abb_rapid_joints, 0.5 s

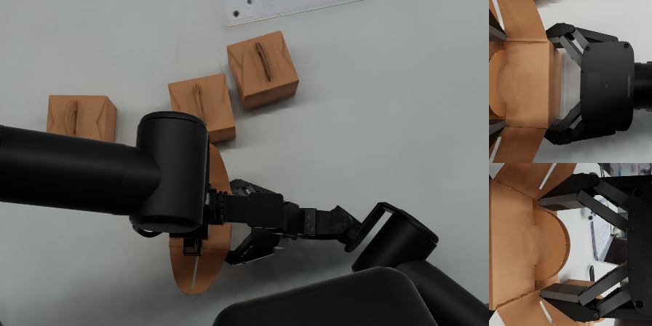R joints 17 -20 33 -103 6 -2 36, 237 72 44, 25 92 -31, 97 -26 1, 93. L joints -96 28 -119 -131 78 68 6, 245 96 96, 1 0 -100, -97 24 -1, 78. Camera 148 39 1050, 17 -4 -98, -20 -98 0
T_ROB_R: MoveAbsJ [16.7,-20.4,33.0,-102.7,6.0,-2.1,36.3], vmax, fine, tool0;
T_ROB_R: g_MoveTo 93.4;
T_ROB_L: MoveAbsJ [-95.9,27.7,-119.4,-131.1,77.9,68.1,6.1], vmax, fine, tool0;
T_ROB_L: g_MoveTo 78.0;

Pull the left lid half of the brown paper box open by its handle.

T_ROB_R: g_MoveTo 88.7;
T_ROB_L: MoveAbsJ [-95.9,27.7,-119.5,-131.1,78.0,68.0,6.1], vmax, fine, tool0;
T_ROB_L: g_MoveTo 62.2;
